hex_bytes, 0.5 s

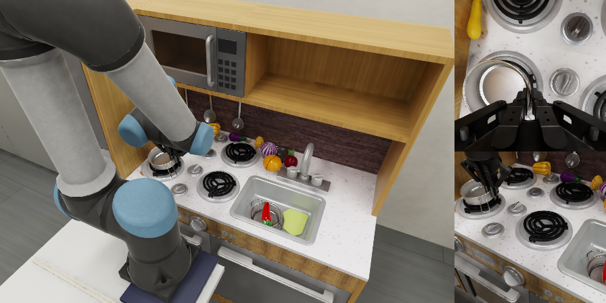R -169 653 747, -1 98 17, 97 5 -25, 6. Camera 715, 0 64 76, 100 0 0

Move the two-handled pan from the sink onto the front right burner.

8037FF7F77F78007FEB09
